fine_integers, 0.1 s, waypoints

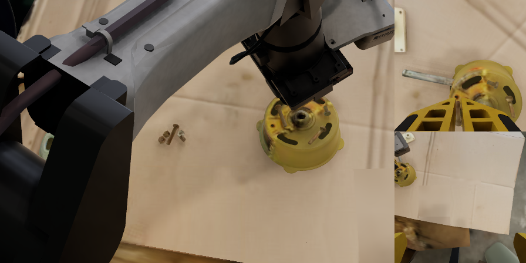R 278 -273 310, 46 1 -89, 0 -100 -1, 94. L 434 -59 66, 21 -13 -97, -85 -51 -11, 3. Camera -5 -12 705, 51 7 -86, 4 -100 -6
27813,-27299,30953,-30413,-18,-7401,9400,43438,-5862,6550,26937,-15412,3898,296

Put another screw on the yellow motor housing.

27827,-27296,30993,-30406,-20,-7430,9400,43246,-6071,5550,26980,-15371,3911,9
